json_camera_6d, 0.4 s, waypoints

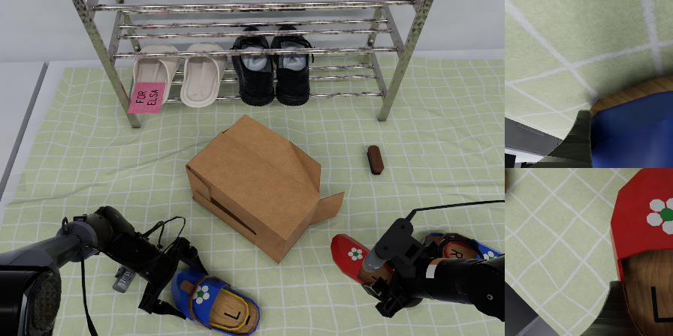R 216 181 654, -33 23 92, 69 -60 40, 54. L -121 240 743, 57 64 52, 40 -77 50, 82. Camera 777, 0 -54 -84
{"right": {"position": [0.216, 0.181, 0.654], "rotation": [-0.639, -0.768, -0.039, 0.694, -0.598, 0.401], "gripper": 0.054}, "left": {"position": [-0.121, 0.240, 0.743], "rotation": [-0.719, 0.083, 0.690, 0.396, -0.767, 0.505], "gripper": 0.082}}

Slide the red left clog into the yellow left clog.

{"right": {"position": [0.133, 0.242, 0.626], "rotation": [-0.782, -0.617, -0.087, 0.511, -0.716, 0.475], "gripper": 0.013}, "left": {"position": [-0.121, 0.240, 0.743], "rotation": [-0.718, 0.084, 0.691, 0.396, -0.767, 0.504], "gripper": 0.043}}
